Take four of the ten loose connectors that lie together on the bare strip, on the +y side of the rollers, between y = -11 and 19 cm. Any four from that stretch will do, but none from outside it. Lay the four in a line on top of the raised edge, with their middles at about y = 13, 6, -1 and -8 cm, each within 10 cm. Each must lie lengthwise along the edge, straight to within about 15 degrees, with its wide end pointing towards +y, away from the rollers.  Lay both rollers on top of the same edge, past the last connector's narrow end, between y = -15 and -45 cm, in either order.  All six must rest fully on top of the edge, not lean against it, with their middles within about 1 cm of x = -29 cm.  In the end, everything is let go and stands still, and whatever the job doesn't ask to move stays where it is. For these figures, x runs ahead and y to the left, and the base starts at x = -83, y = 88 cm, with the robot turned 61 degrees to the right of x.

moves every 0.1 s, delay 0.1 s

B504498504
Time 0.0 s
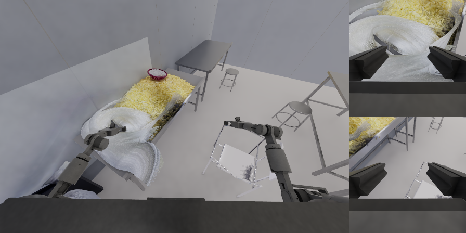C548 R612691406500569572600501499076e616642269 L385700401501568573600499500075e380643260 E500547

R498502498 L498498501 B509496508
R498502498 L499498501 B513493513
R499502498 B517491514
B518490516
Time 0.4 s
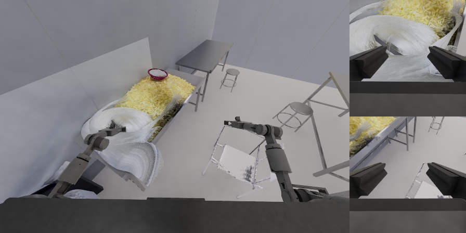C548 R617687411500569572600501499075e621638274 L390697406501568573600499499075e385640265 E500547

B518490517
B518490517
B518490517
B518490517
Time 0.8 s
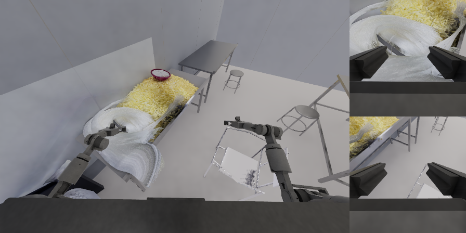C548 R613691408499569572600501500075e618642270 L386701400501568573600499500075e382644259 E500547

B518490517
B518490517
B518491517
B518491518
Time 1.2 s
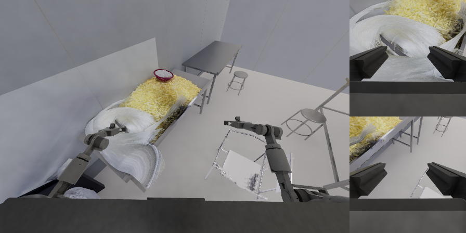C547 R616688409499569572600501499075e622639271 L390698402501568573600499500075e386641261 E500547

B518490518
B518490518
B518490518
B518490517
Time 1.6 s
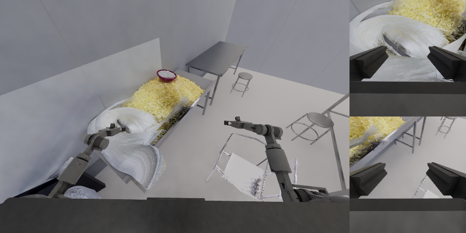C547 R612688410500569572600501499075e616639272 L385698404501568573600499499075e380641263 E500547

B518490517
B518490517
B518490517
B518490517
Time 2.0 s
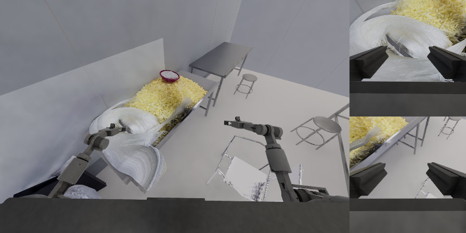C548 R614687411499569572600501500075e619638273 L387697403501568573600499500075e384640262 E500547

B518490517
B518490517
B517490517
B517490517
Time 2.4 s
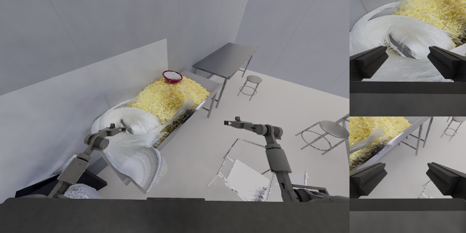C548 R613689408500569572600501499075e617640270 L386699402501568573600499499075e381642261 E500547

B517490518
B518490518
B518490518
B518490517
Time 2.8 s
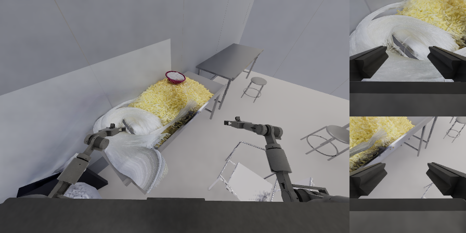C548 R613689408500569572600501499075e618640270 L386699401501568573600499500075e382642260 E500547

B518490517
B518490517
B518490517
B518490517
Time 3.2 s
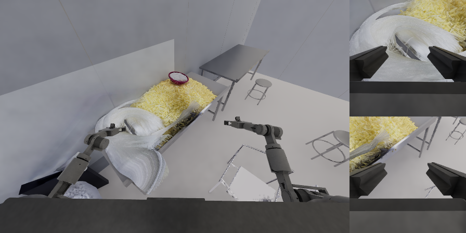C548 R614691406500569572600501498075e617642269 L387701402502568573600499499075e381644261 E500547

B517490518
B517490518
B517490518
B518490517
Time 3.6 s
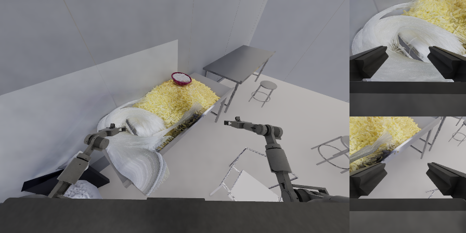C547 R615684411499569572600501501075e622635274 L388694402500568573600499501075e386636261 E500547

B518490517
B518490517
B518490518
B518490518
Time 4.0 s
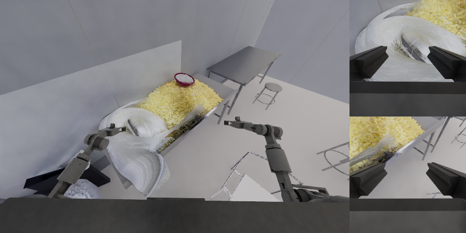C547 R613690409499569572600501499075e618641271 L386700402501568573600499500075e382643261 E500547

B517490517
B517490517
B517490517
B517490517
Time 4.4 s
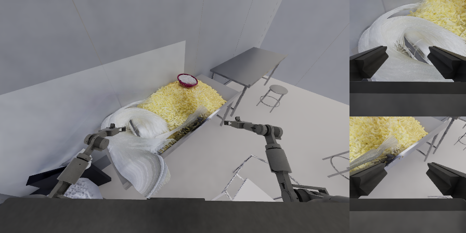C548 R613690407499569572600501500075e618641270 L386700400501568573600499500075e382643259 E500547

B518490518
B518490518
B518490518
B518490517
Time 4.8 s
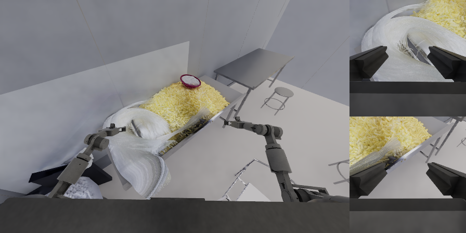C549 R612698404500569572600501499075e617649266 L385708398501568573600499500075e381651257 E500547

B517490517
B517490517
B517490517
B517490518
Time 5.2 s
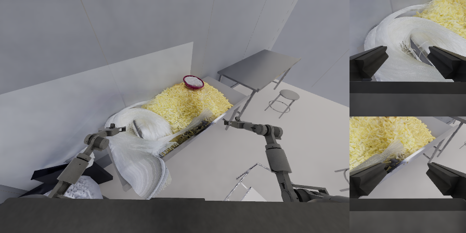C548 R611692411499569572600501500075e618643273 L385702401500568573600499501075e382644261 E500547

B518490518
B518489517
B518489517
B517489517
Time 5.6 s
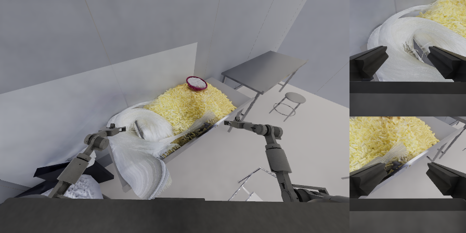C547 R614688408501569572600501498075e616640271 L387698405502568573600499498075e380641265 E500547

B517490517
B517490517
B517490518
B517490518
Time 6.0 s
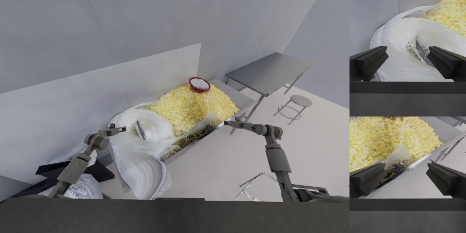C548 R611689407500569572600501499075e615640269 L384699401501568573600499499075e379642260 E500547

B517490518
B517490517
B517490517
B518490517
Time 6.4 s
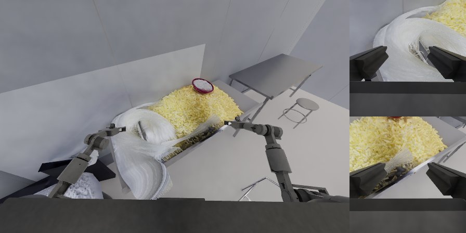C548 R611691407500569572600501499075e616642269 L385701400501568573600499500075e380644259 E500547

B518490517
B518490518
B518490517
B517490518
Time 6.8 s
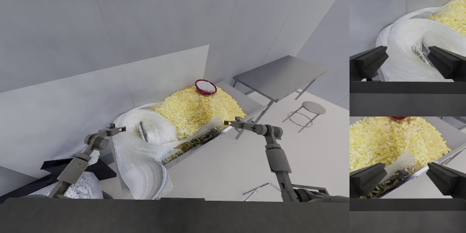C548 R614690404499569572600501500075e619641267 L387700397501568573600499500075e384643256 E500547

B517491517
B517491517
B518491518
B518491518
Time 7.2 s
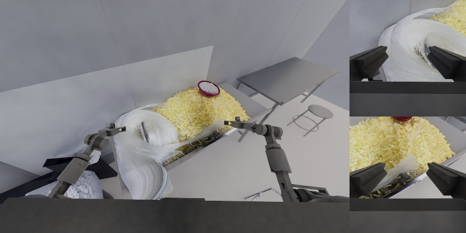C548 R611690406500569572600501498075e615641268 L385700402502568573600499499075e379643261 E500547

B518491518
B518492517
B518492517
B519492517
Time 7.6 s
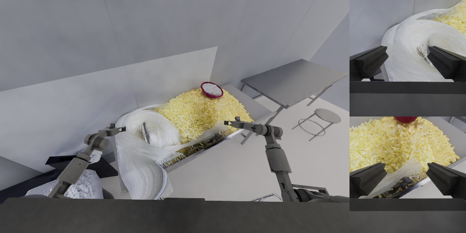C548 R615689409500569572600501499075e620640271 L388699402501568573600499500075e384642261 E500547

B519492517
B519492517
B519492518
B519493518
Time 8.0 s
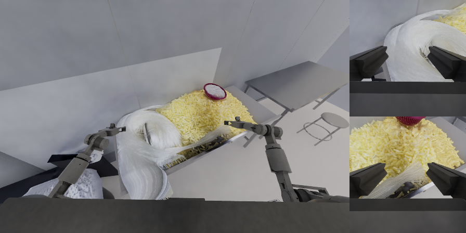C548 R616690410499569572600501499075e621641272 L389700403501568573600499500075e385643262 E500547

B519493517
B519493517
B519492517
B518492518
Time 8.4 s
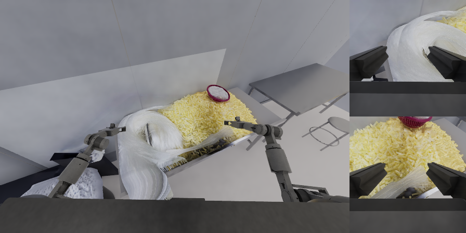C548 R616693405500569572600501499075e621644267 L389703399501568573600499499075e385646258 E500547

B518492518
B518492518
B519492517
B519492517
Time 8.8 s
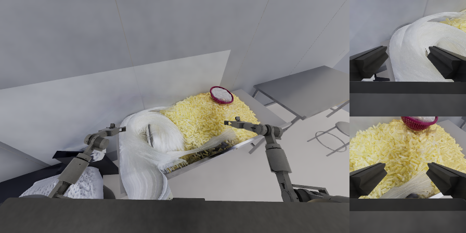C548 R614689409500569572600501499075e619641271 L387699403501568573600499500075e383642262 E500547

B519492517
B519492517
B519492517
B519492517
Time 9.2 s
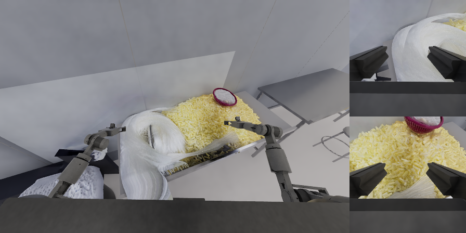C548 R612690410499569572600501500075e618641273 L386700402501568573600499500075e382643261 E500547

B519492517
B519493518
B519493518
B519493518
